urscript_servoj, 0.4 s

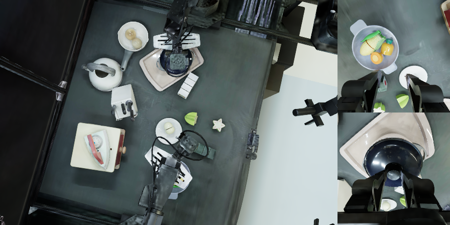R joints -16 -20 51 12 47 -38, 40 -218 95, -7 24 -97, -96 -27 1, 25. L joints -4 -5 26 0 69 20, -23 164 147, 1 0 -100, 91 -42 1, 41. Camera -11 87 1082, 3 -10 -99, -97 -25 0
servoj([-0.2783, -0.3474, 0.8846, 0.2010, 0.8121, -0.6616]) # right
rq_move(153) # right
servoj([-0.0772, -0.0940, 0.4571, 0.0003, 1.1965, 0.3450]) # left
rq_move(88) # left

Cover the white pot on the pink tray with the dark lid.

servoj([-0.2786, -0.3392, 0.8977, 0.2033, 0.7861, -0.6567]) # right
rq_move(86) # right
rq_move(83) # left
